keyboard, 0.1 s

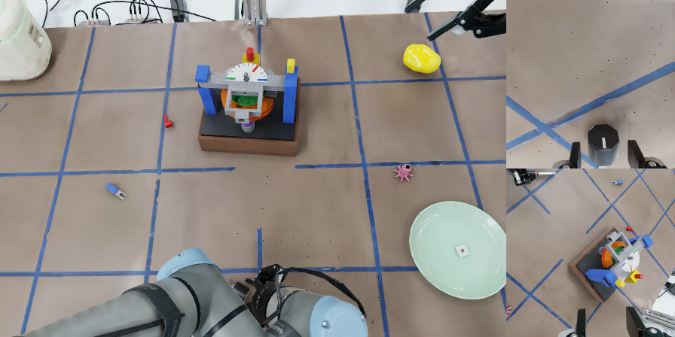R 184 325 340, -44 88 18, -65 -45 61, 38. L -55 768 86, -44 86 24, -51 -2 -86, 45. Camera 802, -5 91 42, 100 5 0

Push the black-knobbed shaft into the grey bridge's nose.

L> a1 f1
